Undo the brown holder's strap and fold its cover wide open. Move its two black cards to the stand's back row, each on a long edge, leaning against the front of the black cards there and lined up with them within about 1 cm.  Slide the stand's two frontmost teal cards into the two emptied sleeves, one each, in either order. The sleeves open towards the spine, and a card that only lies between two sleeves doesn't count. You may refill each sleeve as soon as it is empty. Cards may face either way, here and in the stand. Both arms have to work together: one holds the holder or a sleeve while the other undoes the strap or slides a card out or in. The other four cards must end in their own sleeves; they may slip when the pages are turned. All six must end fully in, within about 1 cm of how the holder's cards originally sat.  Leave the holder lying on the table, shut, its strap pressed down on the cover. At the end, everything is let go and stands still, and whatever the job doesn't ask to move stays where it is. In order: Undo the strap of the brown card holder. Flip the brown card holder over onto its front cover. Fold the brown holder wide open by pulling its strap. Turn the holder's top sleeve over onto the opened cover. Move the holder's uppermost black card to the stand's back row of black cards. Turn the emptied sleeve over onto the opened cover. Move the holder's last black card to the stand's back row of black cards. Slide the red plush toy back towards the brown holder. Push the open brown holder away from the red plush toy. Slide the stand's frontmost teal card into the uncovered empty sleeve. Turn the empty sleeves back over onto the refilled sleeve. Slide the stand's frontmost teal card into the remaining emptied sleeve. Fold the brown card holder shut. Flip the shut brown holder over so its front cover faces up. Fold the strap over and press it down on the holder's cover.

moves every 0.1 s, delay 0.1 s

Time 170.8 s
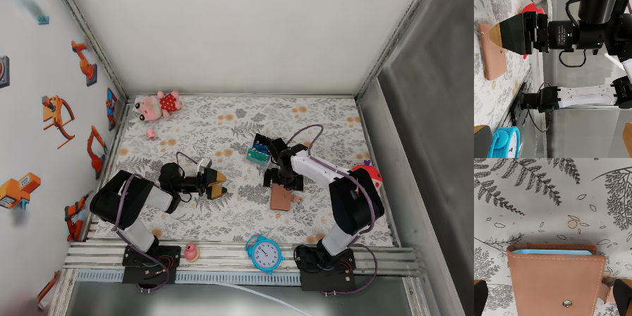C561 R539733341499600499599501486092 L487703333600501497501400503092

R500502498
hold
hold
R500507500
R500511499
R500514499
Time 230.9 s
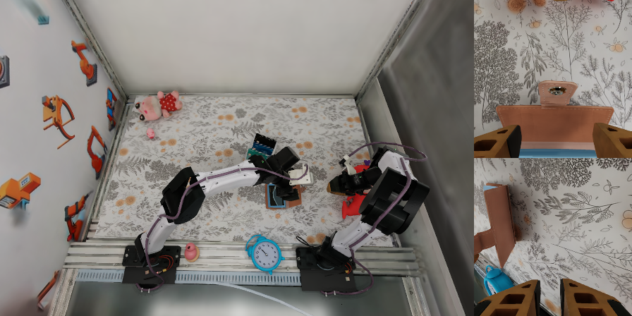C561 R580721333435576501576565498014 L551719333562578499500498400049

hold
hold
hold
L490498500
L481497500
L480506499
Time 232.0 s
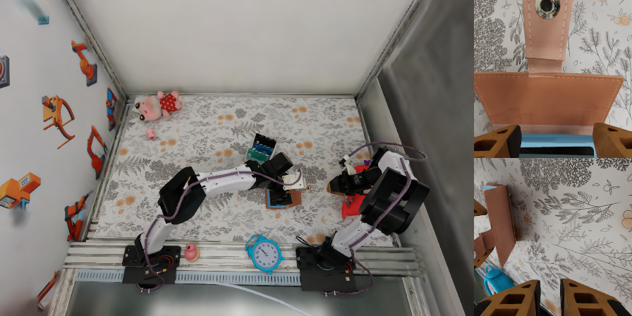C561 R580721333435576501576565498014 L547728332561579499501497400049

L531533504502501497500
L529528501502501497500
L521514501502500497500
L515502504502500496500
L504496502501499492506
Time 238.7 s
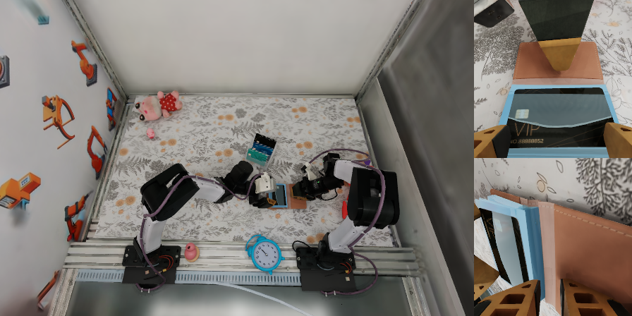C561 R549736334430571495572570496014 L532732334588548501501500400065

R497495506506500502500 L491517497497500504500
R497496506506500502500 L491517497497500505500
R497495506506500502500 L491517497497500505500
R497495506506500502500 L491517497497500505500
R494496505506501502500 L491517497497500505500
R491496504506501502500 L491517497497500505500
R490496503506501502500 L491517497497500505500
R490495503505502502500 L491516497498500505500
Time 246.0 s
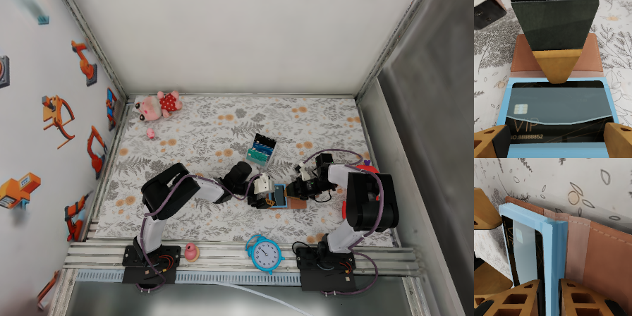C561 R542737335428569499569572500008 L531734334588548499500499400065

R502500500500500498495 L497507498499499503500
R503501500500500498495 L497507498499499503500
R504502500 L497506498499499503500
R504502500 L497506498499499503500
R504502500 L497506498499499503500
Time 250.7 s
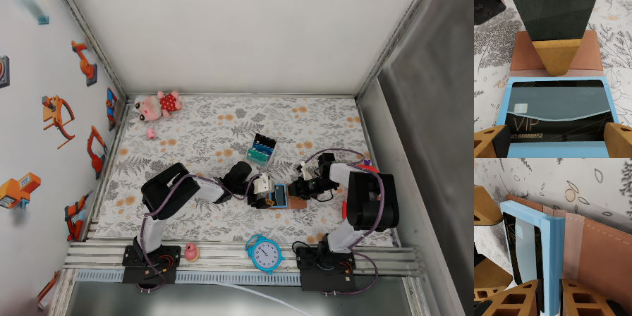C561 R544736335428570498570572500012 L531734334588548499499500400065

R493502500 L497507498498499503500
R493502500 L497507498498499503500
R493501500 L497507498498499503500
R493501500 L497507498498499503500
R493501500 L497506498498499503500
R493501500 L497507498498499503500
R493501500 L497507498498499503500
R493501499 L497507498498499503500
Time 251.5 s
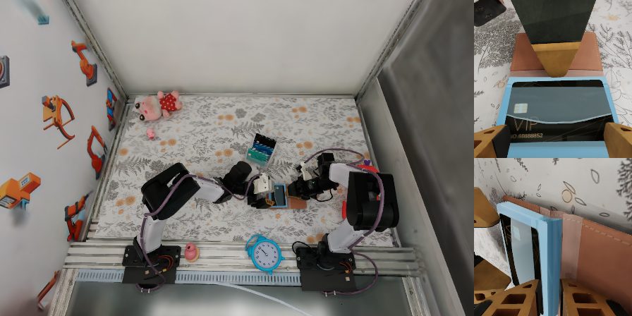C561 R544737335430571498571570499012 L531734334588548499499500400065

R494500499 L497507498498499503500
R494499498 L497507498498499503500
R494499498 L497507498498499503500
R494499498 L497507498498499503500
R494499498 L497507498498499503500
R494499498 L497507498498499503500
R494499498 L497507498498499503500
R494499498 L497507498498499503500
R494499498 L497507498498499503500
R494499498500499502495 L497507498498499503500
R494499498500499502495 L497507498498499503500
R495499498500499502495 L497507498499499503500
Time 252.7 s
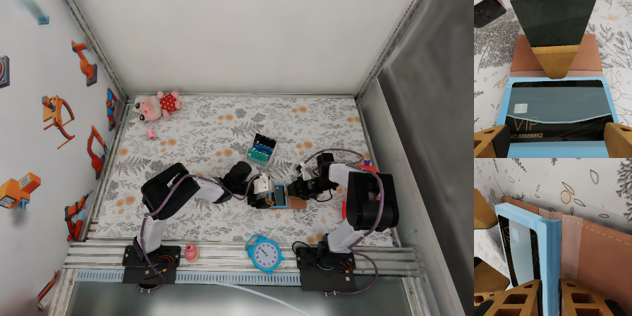C561 R543736335429570498570571499007 L531734334588548499499499400065

R496500498501499501495 L497507498499499503500
R496501498501499500495 L497507498499499503500
R498503498 L497507498498499503500
R498503498 L497507498498499503500
R498503498 L498507498499499503500
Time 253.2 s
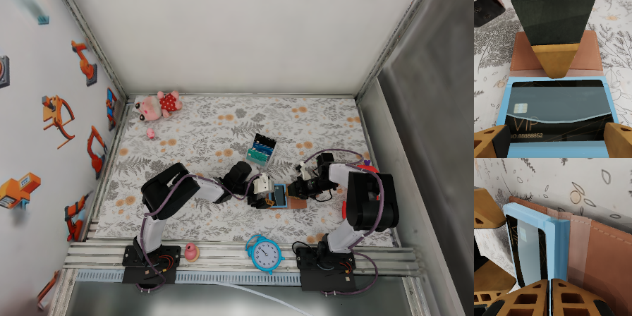C561 R543736335427569498569573499000 L531734334588548499499499400065

R498503498501499499508 L498506498499499503500
R498503498 L498506498499499503500
R498503498 L497506498499499503500
R498503498 L498506498499499503500
R498503498 L498506498499499503500
R498503498 L498506498499499503500
R498503498 L498506498499499503500
R498503498 L498506498499499503500
R498503498 L498506498499499503500
R498503498 L498506498499499503500
R498503498 L498506498499499503500
R498503498 L498506498499499503500
R498503498 L498507498499499503500
R499503498 L498503498499499503500
R499503499 L499500498499499503500
R500503500 L499497498499499503500
R500503500 L499496498499499503500
R500503500 L497495498499499503500
R500503500 L495495498499499503500
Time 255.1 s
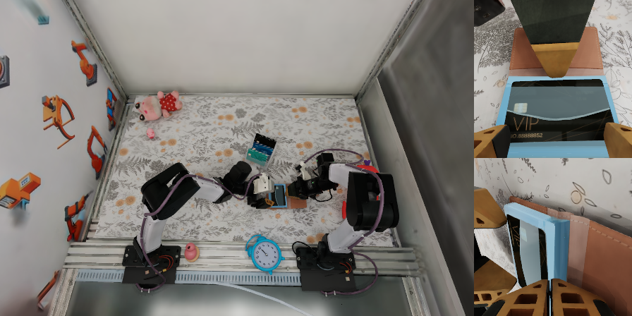C561 R543736335427569498569573499000 L531734334587549499499499400065

R500503500 L495495498
R500503500 L496495499
R500503500 L497495499
R500503500 L497495499
R500503500 L497495499
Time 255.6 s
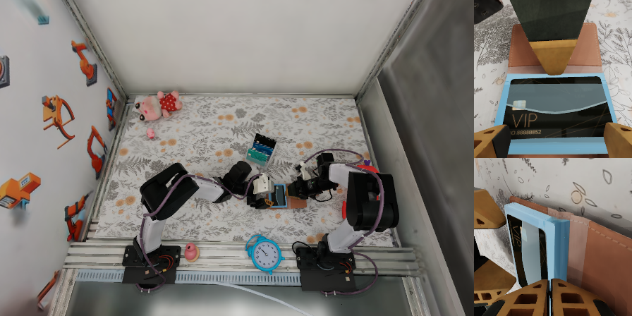C561 R543736335427569498569573499000 L530734334587550499499499400065

R500503500 L497495499
R500503500 L498495499
R500503500 L498495499
R500503500 L497495499
R500503500 L498495499
R500503500 L498495499
R500503500 L498495499
R500503500 L498495499
R500503500 L497498499
R500503500 L497501499
R500503500 L496502499
R500503500 L496505499
R500503500 L495508499
R500503500 L496509499
R500504500 L496509499
R500504500 L496509499
R500503500 L496509499498498502500
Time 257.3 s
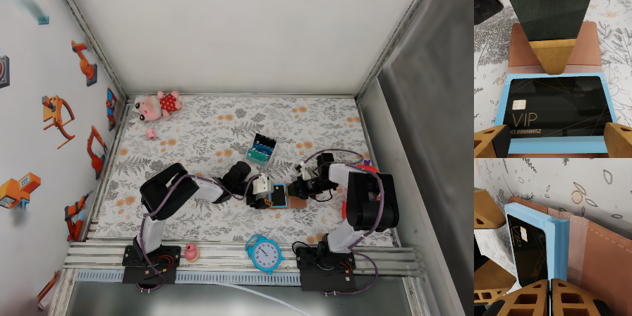C561 R543736335427569498569573499000 L530734334587549499499500400065

R500503500 L496509499498498502500
R500504500 L496509499498498502500
R500504500 L496509499498498502500
R500503500 L496509499498498502500
R500503500 L496509499497498502500
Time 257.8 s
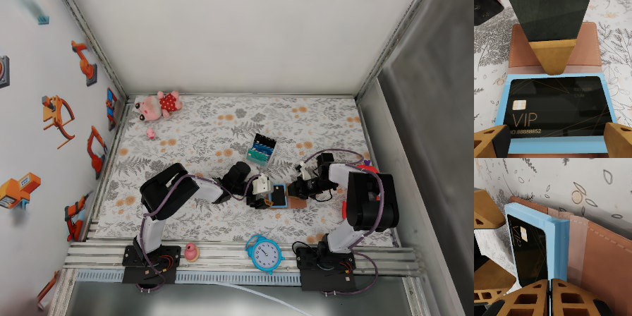C561 R543736335427569498569573499000 L530734334588548499499501400065

R500503500 L496509499497498503500
R500503500 L496509499497498503500
R500503500 L496509499497498503500
R500504500 L496509499498498503500
R500503500 L496509499498498503500
R502505500 L496509499497498503500
R503507500 L496509499498498503500
R505508500 L496509499498498503500
R507509500 L496509499498498503500
R508509500 L496509499498498503500
R510509500 L496509499498498503500
R509509500501499497500 L496509499497498503500
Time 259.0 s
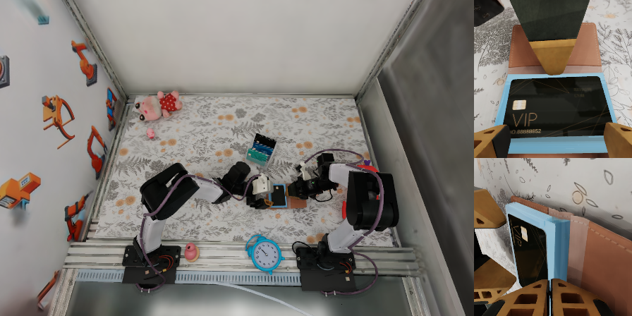C561 R543736335426567498567574499000 L530734334588548499499500400065

R509509501501499496500 L496509499498498503500
R509509501500499496500 L496509499498498503500
R509509501500499496500 L496509499498498503500
R509509501500499496500 L496509499498498503500
R509509501500499495500 L496509499497498503500
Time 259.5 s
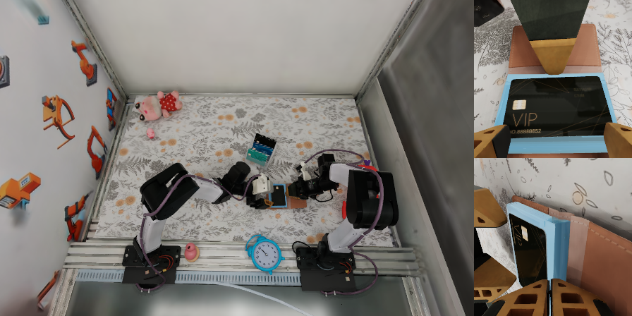C561 R543736335425566498566575500000 L530734334588548499499500400065

R509509501500500495500 L496509499498498503500
R509509501500500495500 L496509499498498503500
R509509501500500495500 L496509499498498503500
R509509501500500495500 L496509499498498503500
R509509501500500495500 L496509499498498503500
R509509501500500495500 L496509499498498503500
R509509501500500495500 L496509499497498503500
R509509501500500495500 L497499499498498503500
R509509501500500495500 L497488499498498503500
R509509501500500495500 L496482499498498503500
R509509501500500495500 L495475500498498502500
R509509501500500495500 L498476501
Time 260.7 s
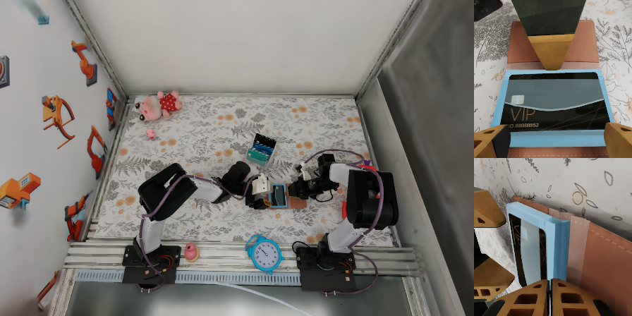C561 R543736335425566498566575500000 L528734333585552499499499400065

R509509501500500495500 L501476502
R505504501 L511464506503500492500
R499497502 L513461508504500490500
R499497502 L513461508504499490500
R499497502 L514461508504499490500
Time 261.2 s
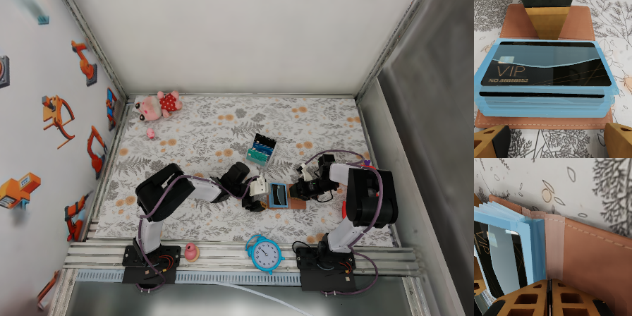C561 R545739335430571497571570499000 L525738332581558497500495400065

R499497502 L514461508504499490500
R499497502 L514461508504499490500
R499497502 L514461508504499490500
R499497502 L514461508504499490500
R499497501 L514463508505500490500
R499497501 L515464509506500489500
R499498501 L515468509506500490500
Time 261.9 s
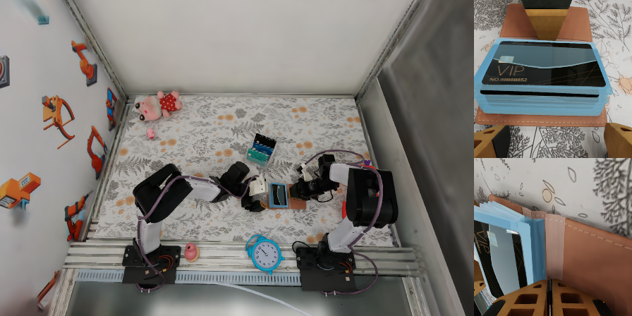C561 R546739335430571497571570500000 L524735331581559497501493400065

R499498501 L514472509506500491500
R499498501 L514473509506501491500
R499498501 L514473509506501491500
R499497501 L514473509506501491500
R499498501 L514473509506501491500
R498498500 L515472509506501491500
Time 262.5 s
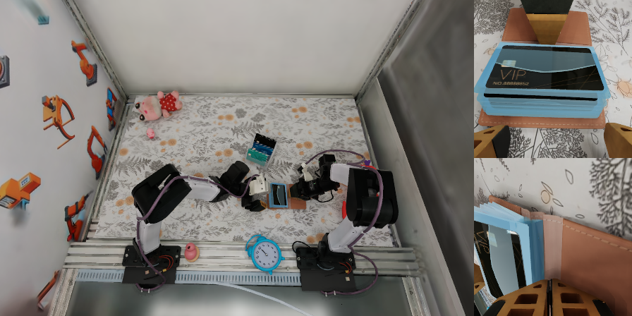C561 R546739335430571498571570500000 L524735331581559497502493400065

R498498500 L515472509506501490500
R498498500 L515472509506501490500
R498498500 L515472509507501490500
R497497500 L515472509507501490500
R497498500 L500500500500500500500
R498498500
R498498500 L501498501
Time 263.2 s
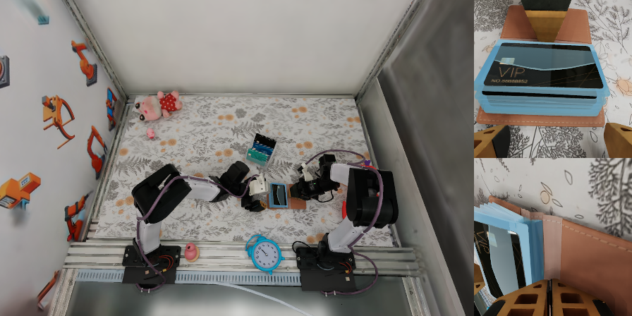C561 R546739335430571498571570500000 L523737331579561496502491400065

R498498500 L504494503502500497500
R498498500 L506492504503500496500
R498498500 L504494503502500497500
R498498500 L501498501501500499500
R498498500 L500500500500500500500
R498498500
R498498500
R498498500
R498498500
R498498500
R498498500
R498498500
R498498499
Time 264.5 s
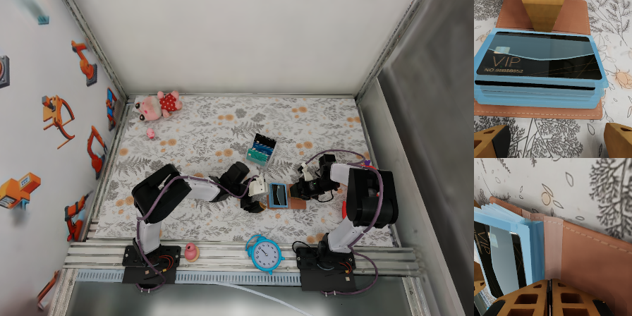C561 R546739335429571498571571500000 L523737330579562496502490400065

R499499499
hold
L505491503503500496500
L510482507505500493500
L515473510507501490500
L520464513510501486500
L520465513509501486500
L520465513509501487500
L518467511508501488500
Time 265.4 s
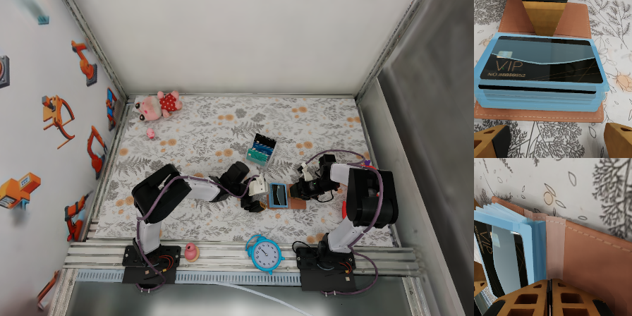C561 R546739335429570498570571500000 L523736331580560497502491400065

L518468511508501488500
L518468511508501488500
L517468511508501488500
L517468510508501488500
L517469510508501488500
L517469510508501489500
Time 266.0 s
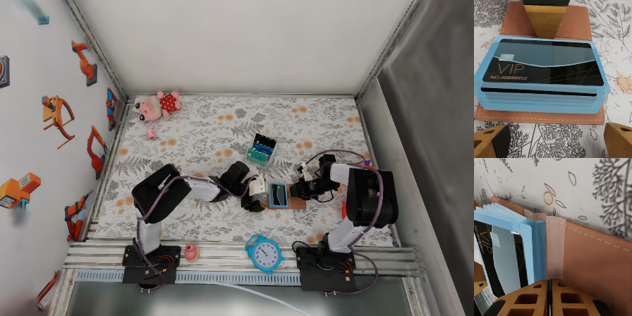C561 R546739335429570498570571500000 L524736331580560497502492400065

L517469510508501489500
L516470510507501489500
L516470510507501489500
L516470510508501489500
L516470510508501489500
L516470510508501489500
L516470510508501489500
L516470510508501489500
L515472509507501490500
L513477507506501491500
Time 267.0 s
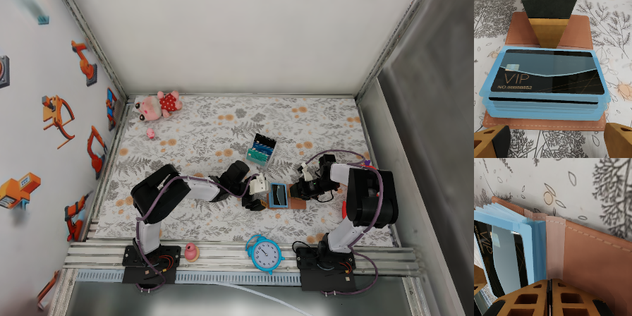C561 R546739335429570498570571500000 L525732333583556499502495400065

L510484504504501494500
L506491501502501496500
L505493500501501497500
L505493501501501497500
L505493501501501497500
L505493501501502497500
L505493500501502497500
L505493500501502497500
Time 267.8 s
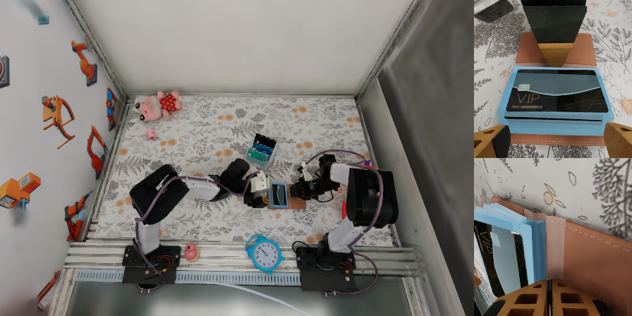C561 R546739335429570498570571500000 L527730334584554500502497400065

L504494499501502497500
L504495499501502497500
L504494499501502497500
L504495499501502497500
L504495499501502497500
L504495499501502497500
L504494499501502497500
L504495499501502497500
L504495499501501497500
L504495499
L503496499
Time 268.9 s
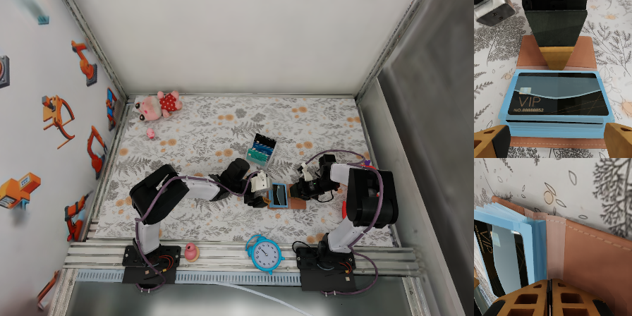C561 R546739335429570498570571500000 L527729334585553501502498400065

L503497499
L502497499
L502498498
R500498500500500500514 L505498498
R500496500500500500506 L508498498
R501494500 L511498499
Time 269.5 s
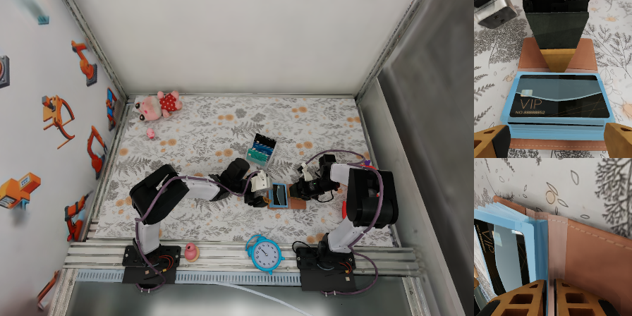C561 R545738335428569498569572500009 L527729334585553501502498400065

R503496500 L512498501
R502495501500499499507 L510504499
R501494502501499499507 L506513498
R501493504501499498511 L503519498
R500491505502499498507 L502523498
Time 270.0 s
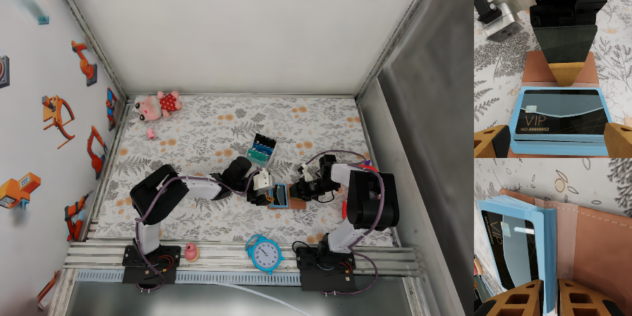C561 R545736334428569497569572499012 L530726335587550502502500400065

R500493506 L500527497498501502500
R499496507 L499528496498501503500
R499498508 L498528496498501503500
R499499507 L498525496498501502500
R498499508 L497525495498501502500
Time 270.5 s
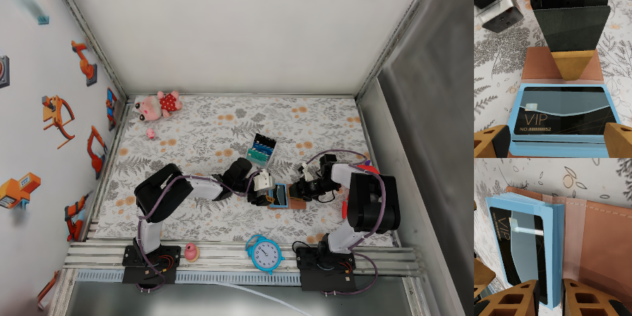C561 R545735333428569497569572498015 L531729335587550502502500400065

R497500508 L496525495498501502500
R496500508503499499500 L494527494498501503500
R496501509503500499500 L493529493497501503500
R497501509504500499500 L493529492497501504500
R498501509504500499500 L493527491497501504500
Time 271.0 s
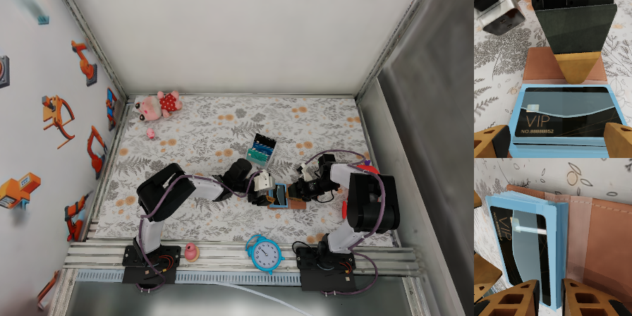C561 R544735333428569496569572497015 L531730336587548502502501400065

R499500508504499499500 L494526491497501504500
R499500508504499499500 L493526492496501504500
R499500508504499499500 L493525492496501504500
R499500508504499499500 L493526492496501504500
R499500508504499499500 L494526491496501504500
R499500508504499499500 L494526491496501504500
R499500507504499499500 L494526491496501505500
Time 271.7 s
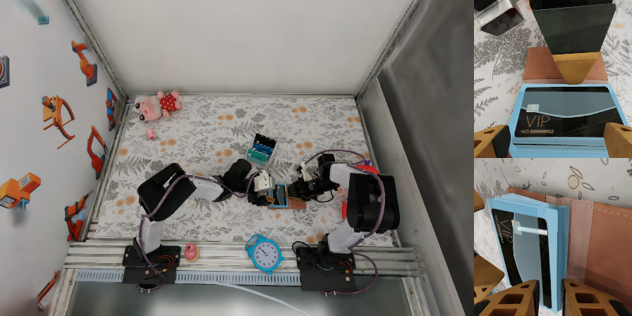C561 R543735334428569497570572498015 L531730336588548502502501400065

R500500507503500499500 L493526491496501505500
R500500505 L493526491496501505500
R501500505 L493526492496501505500
R501500504 L493526492496501505500
R501500503 L493526492496501505500
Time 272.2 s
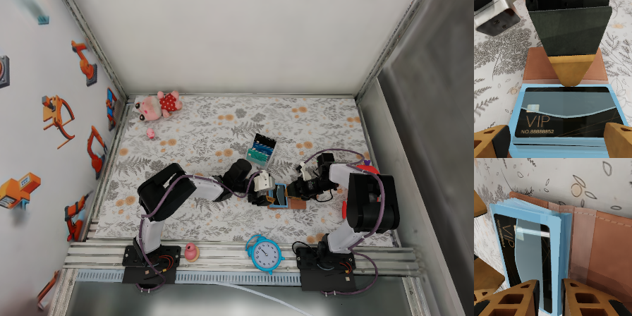C561 R543735334428570498570572499015 L531730336588548502502501400065

R501500503 L493526491496501505500
R501500503 L493526491496501505500
R501500503 L493524492496501504500
R501500503 L493523492496501504500
R501500503 L493523492496501504500
R501500503 L493523492496501505500
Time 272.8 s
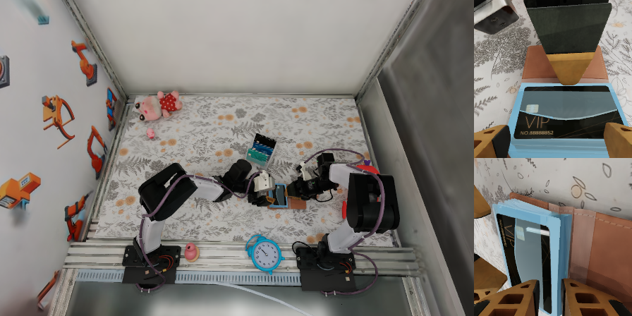C561 R543735335428570498570572499015 L531731336588548502502501400065

R501500502 L493523492496501505500
R501500502 L493523492496501505500
R501500502 L493523492496501505500
L493523492496501505500
L493523492496501505500
L493521492496501505500
L493517494497500504500
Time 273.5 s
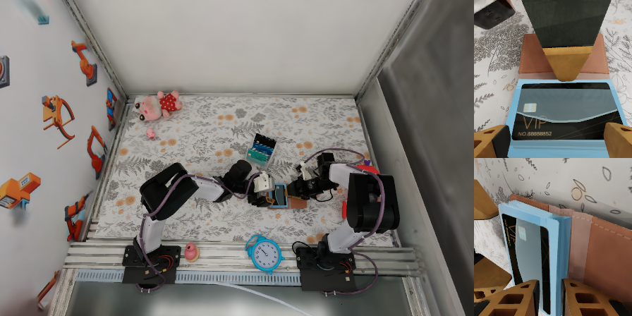C561 R543735335428570498570572500015 L531733335588548501501501400065

L493515494497500504500
L493515494497500504500
L494514495497500505500
L494514495496500505500
L494514495496500505500
